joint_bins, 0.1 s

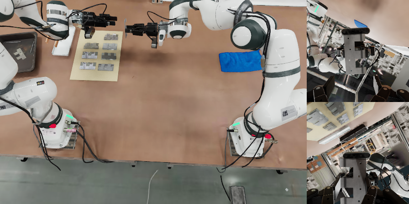R joints 23 52 25 -86 109 130 59, 503 169 214, -2 100 0, -87 -1 49, 51. L joints 23 24 -28 -126 -85 104 -59, 520 232 253, 3 -100 -5, 89 5 -45, 76. Camera -285 1 1067, 37 0 -93, 4 -100 2

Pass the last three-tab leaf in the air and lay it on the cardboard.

128 128 128 128 128 128 128 91 127 129 126 128 127 130 128 217
